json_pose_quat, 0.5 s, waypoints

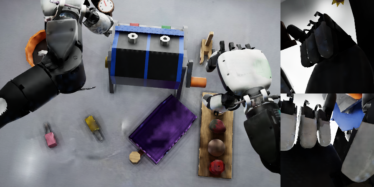R 491 -98 103, 10 77 -63, -99 -2 -17, 47, tips 43 109 69, 45 37 76, 27 74 5, 40 74 -9, 51 73 -27. L 598 139 160, 45 -76 -48, 86 51 -1, 13, tips 36 -92 67, 35 -51 69, 12 -75 5, 24 -76 -10, 38 -78 -26. Camera 229 24 890, 27 3 -96, 11 -99 0
{"right": {"position": [0.491, -0.098, 0.103], "rotation": [0.351, -0.669, 0.607, 0.246], "gripper": 0.047, "thumb": [0.043, 0.109, 0.069], "index": [0.045, 0.037, 0.076], "middle": [0.027, 0.074, 0.005], "ring": [0.040, 0.074, -0.009], "little": [0.051, 0.073, -0.027]}, "left": {"position": [0.598, 0.139, 0.160], "rotation": [0.443, 0.423, 0.748, -0.256], "gripper": 0.013, "thumb": [0.036, -0.092, 0.067], "index": [0.035, -0.051, 0.069], "middle": [0.012, -0.075, 0.005], "ring": [0.024, -0.076, -0.010], "little": [0.038, -0.078, -0.026]}}

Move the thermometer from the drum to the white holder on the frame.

{"right": {"gripper": 0.044, "thumb": [0.043, 0.110, 0.069]}, "left": {"position": [0.598, 0.143, 0.159], "rotation": [0.441, 0.422, 0.750, -0.256], "gripper": 0.000, "index": [0.035, -0.050, 0.069]}}
